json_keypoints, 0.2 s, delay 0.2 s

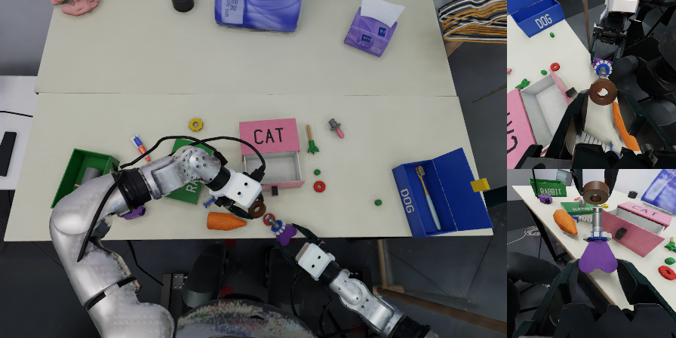R 189 -61 40, 51 75 -42, 85 -51 13, 51. L 231 29 103, -27 -70 -66, -93 36 1, 40. Camera 146 34 691, 27 2 -96, 19 -98 3
{"right": {"points": [128.2, -150.8, 90.5, 159.3, -42.6, 36.0, 219.6, -78.5, 44.9]}, "left": {"points": [263.7, 113.2, 182.2, 203.1, 39.6, 103.5, 258.8, 18.4, 103.0]}}

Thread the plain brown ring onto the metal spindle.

{"right": {"points": [128.0, -150.8, 90.2, 176.5, -53.0, 38.3, 201.9, -68.1, 42.1]}, "left": {"points": [258.5, 104.3, 182.2, 216.4, 20.9, 106.3, 235.1, 13.7, 106.5]}}
